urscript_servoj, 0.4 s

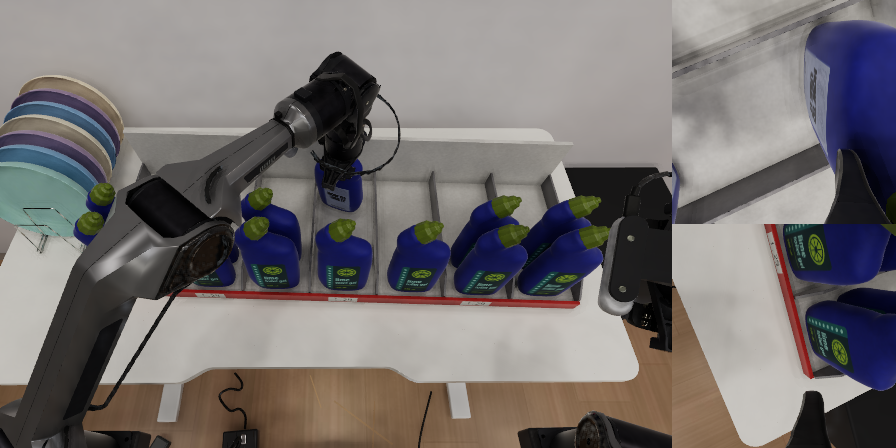R joints -18 48 -42 10 66 -97, 176 -326 309, 36 0 -93, 90 -25 35, 60. L joints -41 141 -132 12 73 -113, 438 -16 186, 25 -2 -97, 90 -35 24, 35. Camera 1 4 725, 51 -1 -86, -1 -100 1
servoj([-0.3148, 0.8320, -0.7315, 0.1678, 1.1582, -1.6855]) # right
rq_move(103) # right
servoj([-0.7070, 2.4576, -2.3101, 0.2086, 1.2794, -1.9699]) # left
rq_move(166) # left

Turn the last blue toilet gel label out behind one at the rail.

rq_move(102) # right
servoj([-0.7135, 2.4160, -2.2660, 0.1853, 1.2731, -1.9739]) # left
rq_move(255) # left
